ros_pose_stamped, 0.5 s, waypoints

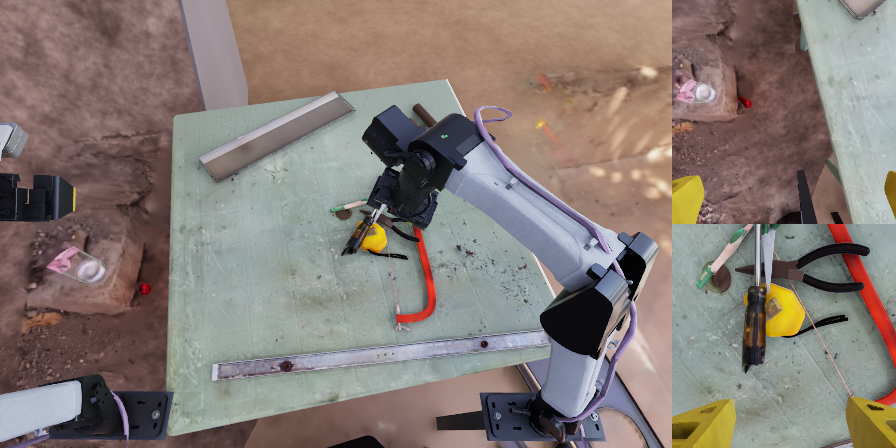R 330 -128 193, 22 7 -97, -39 -91 -15, 56. L 278 441 313, 48 1 -88, -1 -100 -1, 94. Camera -26 -18 782, 49 0 -87, 0 -100 0
right_pose: {position: {x: 0.3304, y: -0.1277, z: 0.1927}, orientation: {x: -0.972, y: 0.204, z: -0.100, w: 0.057}}
right_gripper: {position: 0.0560}
left_pose: {position: {x: 0.2784, y: 0.4415, z: 0.3129}, orientation: {x: -0.969, y: 0.006, z: -0.248, w: 0.006}}
left_gripper: {position: 0.0944}

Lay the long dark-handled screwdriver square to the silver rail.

right_pose: {position: {x: 0.3322, y: -0.0800, z: 0.1699}, orientation: {x: -0.966, y: 0.244, z: -0.065, w: 0.048}}
right_gripper: {position: 0.0557}
